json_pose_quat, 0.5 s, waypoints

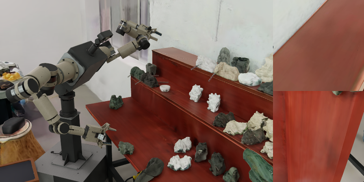R 431 -449 67, 51 73 -45, -22 -39 -89, 76. L 450 418 490, 93 2 -37, -12 -93 -34, 76. Camera 1038 -1740 861, -32 88 -34, 94 34 0
{"right": {"position": [0.431, -0.449, 0.067], "rotation": [0.498, -0.817, 0.238, -0.166], "gripper": 0.076}, "left": {"position": [0.450, 0.418, 0.490], "rotation": [0.109, -0.815, 0.147, -0.550], "gripper": 0.076}}

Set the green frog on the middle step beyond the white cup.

{"right": {"position": [0.439, -0.518, 0.058], "rotation": [0.498, -0.766, 0.340, -0.222]}}
